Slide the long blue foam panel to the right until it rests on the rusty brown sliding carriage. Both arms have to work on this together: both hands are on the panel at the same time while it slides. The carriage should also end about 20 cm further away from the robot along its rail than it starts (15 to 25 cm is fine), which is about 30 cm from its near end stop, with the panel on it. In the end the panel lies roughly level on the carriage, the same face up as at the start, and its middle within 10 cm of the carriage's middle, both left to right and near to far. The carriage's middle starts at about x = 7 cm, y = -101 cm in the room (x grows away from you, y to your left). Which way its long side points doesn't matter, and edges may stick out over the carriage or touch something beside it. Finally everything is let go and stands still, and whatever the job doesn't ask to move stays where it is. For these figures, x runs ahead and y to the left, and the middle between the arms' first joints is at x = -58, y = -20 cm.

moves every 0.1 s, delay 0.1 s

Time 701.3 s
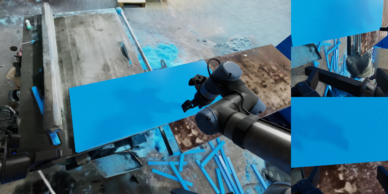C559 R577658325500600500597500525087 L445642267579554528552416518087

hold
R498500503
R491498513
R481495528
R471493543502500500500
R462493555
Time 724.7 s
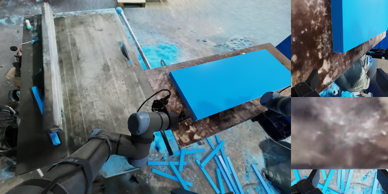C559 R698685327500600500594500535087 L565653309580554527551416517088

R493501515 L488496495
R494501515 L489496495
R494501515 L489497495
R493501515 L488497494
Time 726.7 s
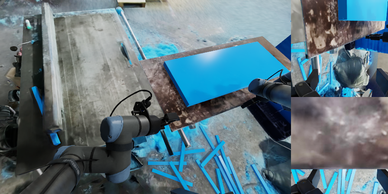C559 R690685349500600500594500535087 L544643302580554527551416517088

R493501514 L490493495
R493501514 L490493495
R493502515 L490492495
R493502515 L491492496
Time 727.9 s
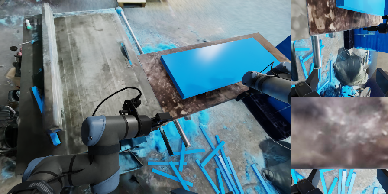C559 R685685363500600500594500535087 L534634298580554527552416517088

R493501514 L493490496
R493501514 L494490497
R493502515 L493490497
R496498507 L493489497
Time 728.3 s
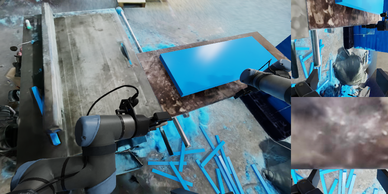C559 R683685367500600500594500535087 L532630297580554527551416517088

R499494500 L492488497
R501488494 L492487497
R502485493 L492487497
R502484494 L492486496
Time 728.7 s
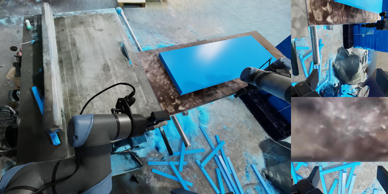C559 R683682366500600500593500535087 L529626296580554527551416517088

R502485494 L491486496
R502485494 L491486496
R502485494 L492487497
R501491496 L495492498
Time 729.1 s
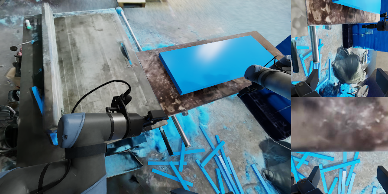C559 R684676364500600500593500535087 L526621294580554527551416517088

R501497499 L498497500
R500501500
hold
R504481492503500501500
R512439475509501504500
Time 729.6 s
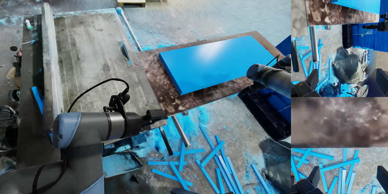C559 R684675364499600500593501536087 L525620294580554527552416517088

R518402457515500506500
R516408457514500505500
R507450474508500502500
R501487492
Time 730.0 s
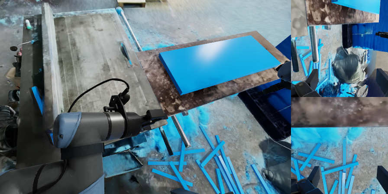C559 R689645350494599516594500535087 L525620294580554527551416517088

hold
hold
hold
hold
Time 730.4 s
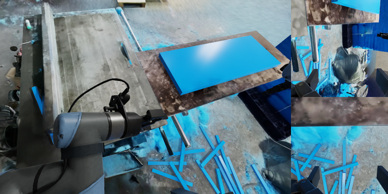C559 R689645350494599516594500535087 L525620294580554527551416517088

hold
hold
hold
hold
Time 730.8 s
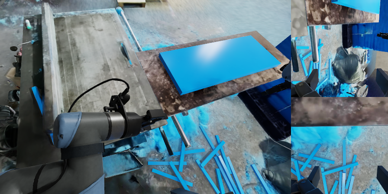C559 R689646350494599516594500535087 L525620294580554527551416517088

hold
hold
hold
hold
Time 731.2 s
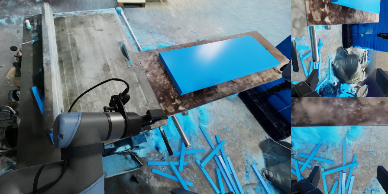C559 R689646350494599516594500535087 L525620294580554527551416517088

hold
hold
hold
hold
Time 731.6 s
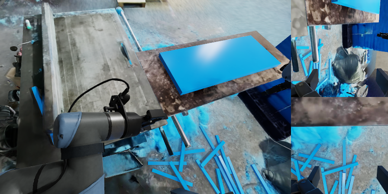C559 R689646350494599516594500535087 L525620294580554527551416517088

done
